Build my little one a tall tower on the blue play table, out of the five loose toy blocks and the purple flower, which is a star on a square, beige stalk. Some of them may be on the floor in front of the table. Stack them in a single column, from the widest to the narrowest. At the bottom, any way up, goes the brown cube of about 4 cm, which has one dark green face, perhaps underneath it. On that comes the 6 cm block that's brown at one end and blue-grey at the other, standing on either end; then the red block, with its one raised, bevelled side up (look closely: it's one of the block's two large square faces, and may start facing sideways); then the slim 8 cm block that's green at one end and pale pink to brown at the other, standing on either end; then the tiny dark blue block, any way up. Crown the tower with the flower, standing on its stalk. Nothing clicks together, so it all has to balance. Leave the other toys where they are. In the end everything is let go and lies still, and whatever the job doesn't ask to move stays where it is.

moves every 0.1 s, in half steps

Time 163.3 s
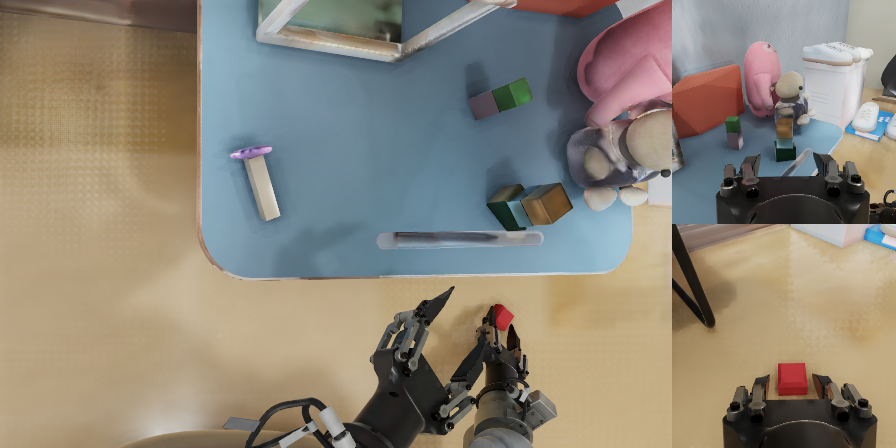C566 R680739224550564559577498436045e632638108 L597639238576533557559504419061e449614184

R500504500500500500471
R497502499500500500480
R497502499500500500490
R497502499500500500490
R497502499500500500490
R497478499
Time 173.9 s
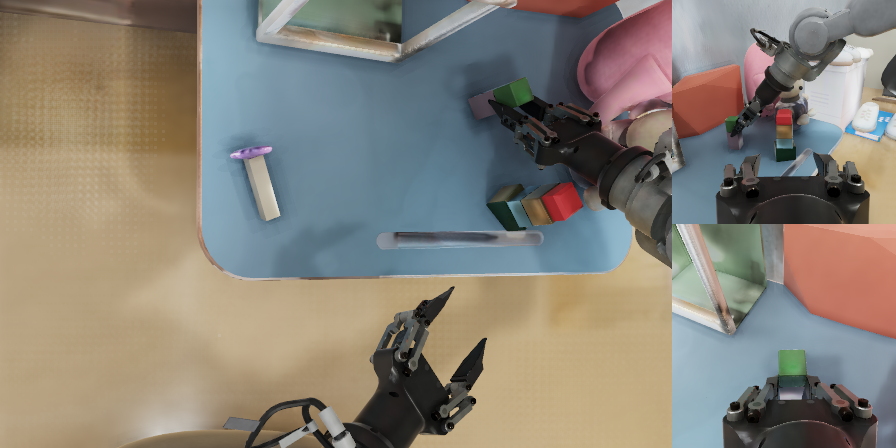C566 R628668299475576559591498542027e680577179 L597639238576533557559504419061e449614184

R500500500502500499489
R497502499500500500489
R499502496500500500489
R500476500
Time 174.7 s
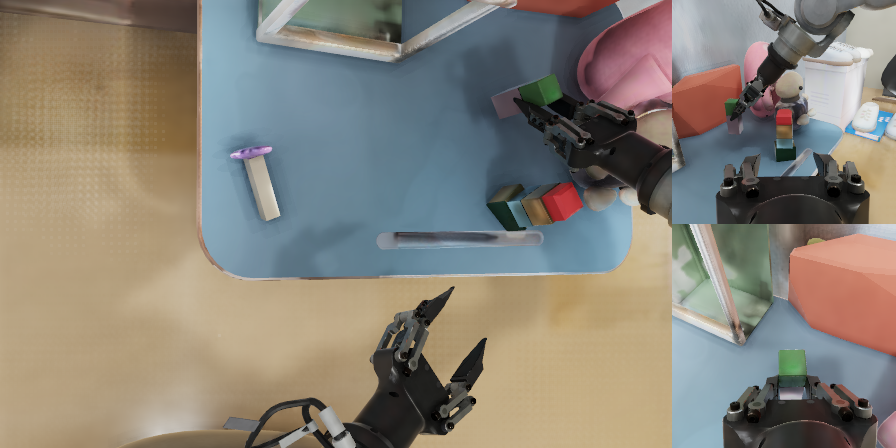C566 R628653296472576559589498546027e684569174 L597639238576533557559504419061e449614184

R520408445499486498490
R524412436500484500490
R524412429500482500490
R531428421500480500490
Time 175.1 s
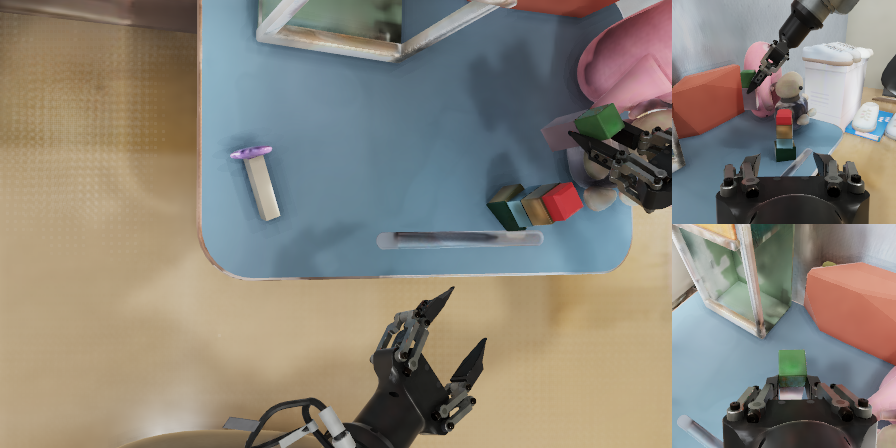C566 R632635283465576554582497557027e691560162 L597639238576533557559504419061e449614184

R531440412501476502490e528460416
R529472428500482500490e519470433
R523498448500488500490
R512512458498490501490
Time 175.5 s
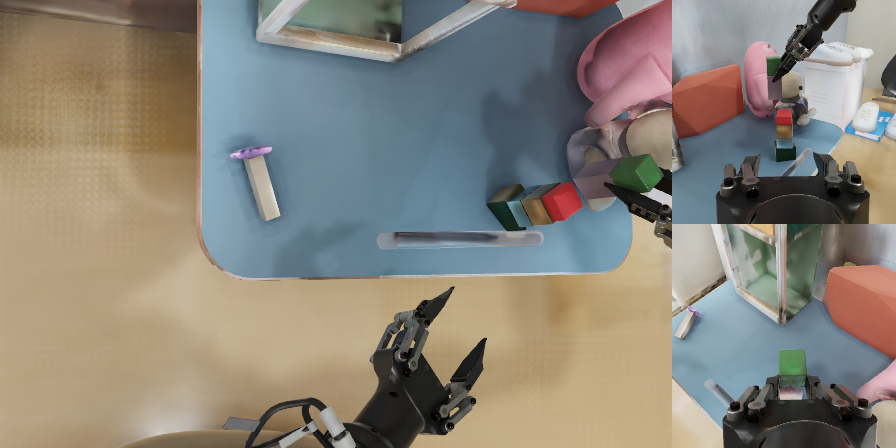C566 R636630270458576549574498567027e694555151 L597639238576533557559504419061e449614184

R512504471500494500490
R505500484
R501508491
R501512496
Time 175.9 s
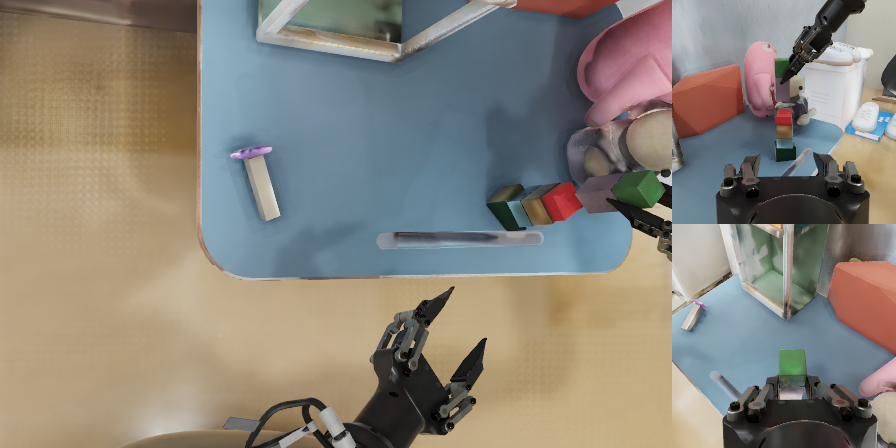C566 R637631268457576549573498569027e695555148 L597639238576533557559504419061e449614184

R501516496e499488504
R501518497500498500490e499486504
R501520496
R501518496
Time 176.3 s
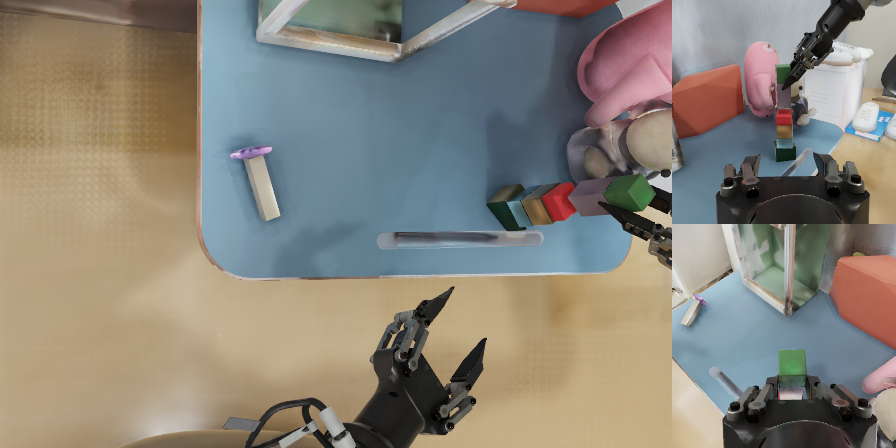C566 R638634267456576548572498569027e695554149 L597639238576533557559504419061e449614184

R501510497
R500506500
hold
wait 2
R500504500
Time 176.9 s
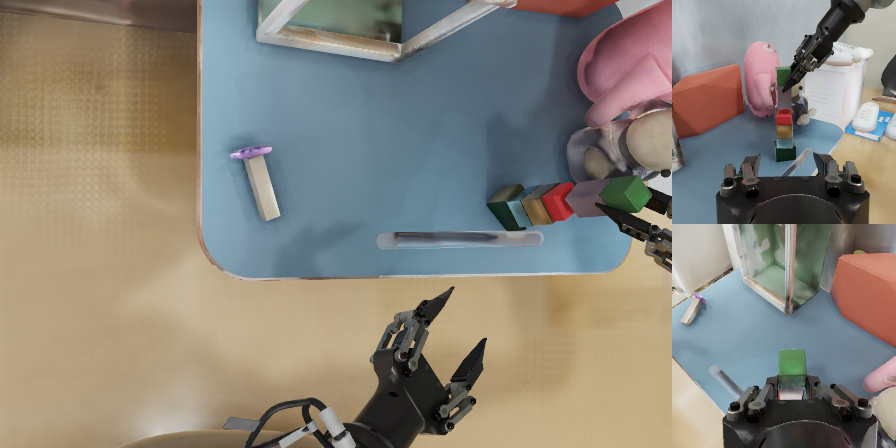C566 R638635267456576548572498569027e695554149 L597639238576533557559504419061e449614184

R500508500
R500510500
R500510500
R499508498
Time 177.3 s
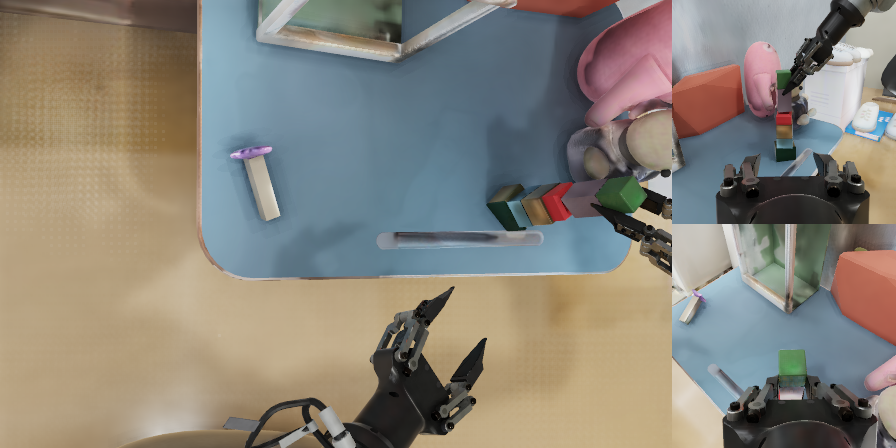C566 R638637267456576548572497569027e695554149 L597639238576533557559504419061e449614184

R499508498498502501490
R500508500e498488507
R500508500e498486507
R502506499
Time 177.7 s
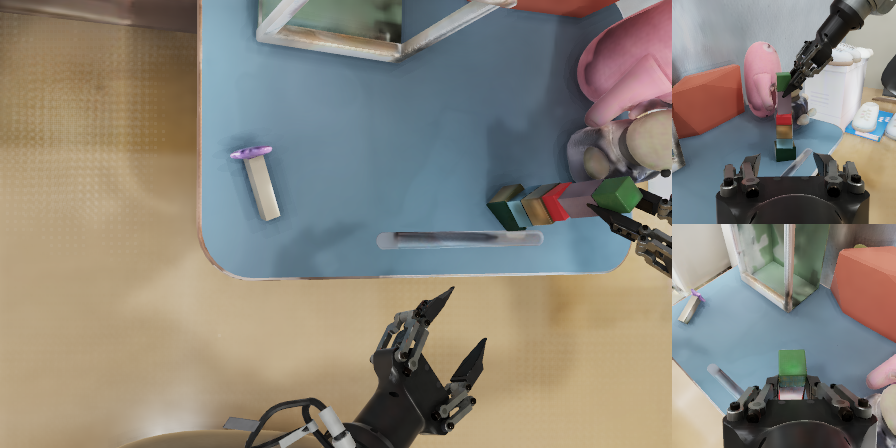C566 R638638267457576548573498569027e694553150 L597639238576533557559504419061e449614184

hold
hold
hold
R500500500500500500528
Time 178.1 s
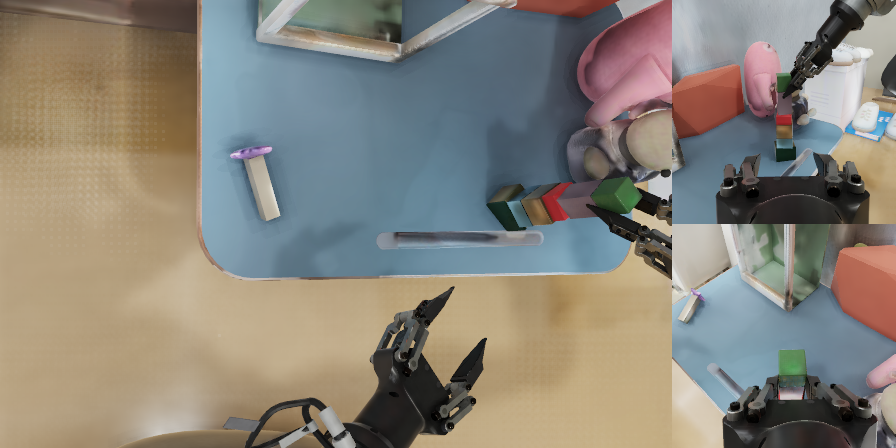C566 R638638267457576548573498569029e694553150 L597639238576533557559504419061e449614184

R500500500500500500528
R500500500500500500522
R500498500500500500506
hold
